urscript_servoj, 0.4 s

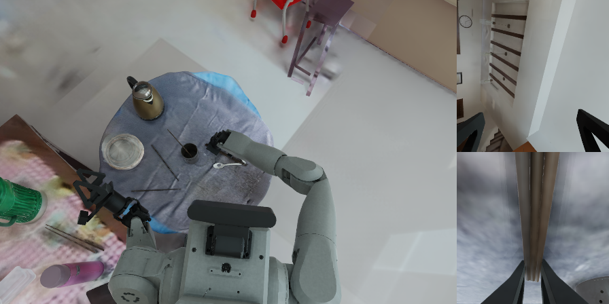R joints -61 -12 101 62 121 41 -11, 595 126 13, 14 32 -94, -92 39 0, 15. L joints -34 -2 22 -156 89 -38 9, 232 436 619, 37 66 66, -52 -44 73, 89. Camera 70 9 1403, 34 2 -94, 10 -100 2
servoj([-1.0585, -0.2175, 1.7611, 1.0832, 2.1169, 0.7086, -0.1924]) # right
rq_move(211) # right
servoj([-0.5958, -0.0358, 0.3871, -2.7193, 1.5587, -0.6615, 0.1514]) # left
rq_move(3) # left

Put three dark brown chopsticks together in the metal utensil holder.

servoj([-1.0843, -0.2644, 1.7292, 1.1925, 2.0931, 0.7774, -0.1549]) # right
rq_move(255) # right
